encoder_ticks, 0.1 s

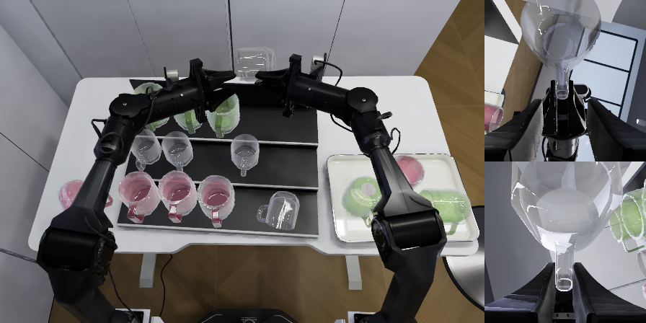R joints 11 115 -105 87 54 15, 496 -29 312, 44 89 -11, -30 3 -95, 13. L joints -8 104 -97 -83 52 -17, 473 46 324, 51 -84 -18, 29 -3 96, 34. Camera -7 -7 881, 46 3 -89, 2 -100 -2
2179,3357,854,3043,2657,2214,13,1957,3234,947,1107,2634,1858,34

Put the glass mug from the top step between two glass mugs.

2179,3357,854,3043,2657,2214,0,1931,3265,911,1115,2606,1845,34
